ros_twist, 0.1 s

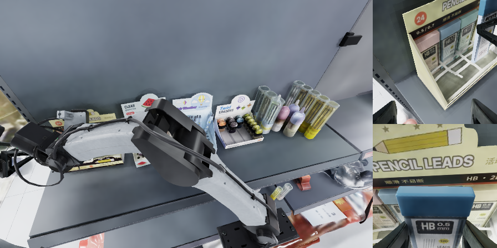R 374 212 134, 87 -1 -49, -6 -100 -8, 47. L 335 377 156, 64 -56 -53, -65 -76 1, 67. Camera -83 -4 562, 70 -18 -69, -25 -97 0

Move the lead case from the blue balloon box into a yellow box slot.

right_twist: {linear: {x: -0.003, y: -0.019, z: -0.031}, angular: {x: 0.08, y: 0.00, z: -0.03}}
right_gripper: {position: 0.036}
left_twist: {linear: {x: 0.000, y: 0.000, z: 0.000}, angular: {x: 0.00, y: 0.00, z: 0.00}}
left_gripper: {position: 0.066}
